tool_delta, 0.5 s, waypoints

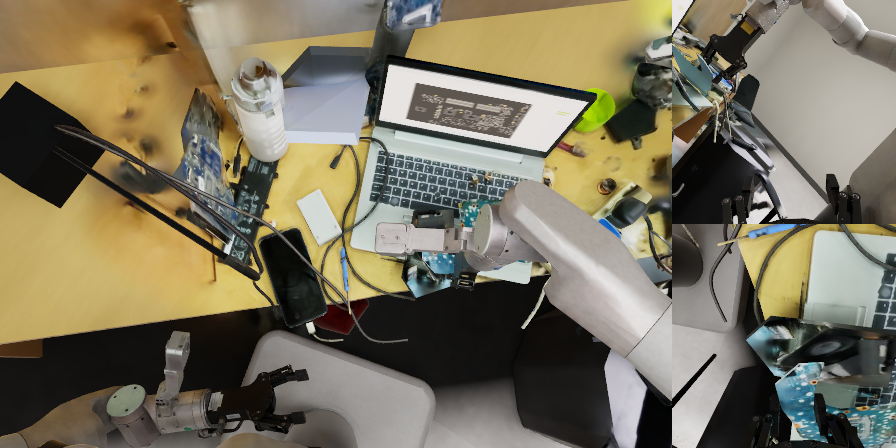R 188 884 150, -8 100 3, 11 -2 99, 32. L -57 879 -50, 98 -16 13, -1 -68 -74, 70. Camera 1000, 0 97 24, 100 0 0

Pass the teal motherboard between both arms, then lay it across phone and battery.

R537512493496506565468 L500500500
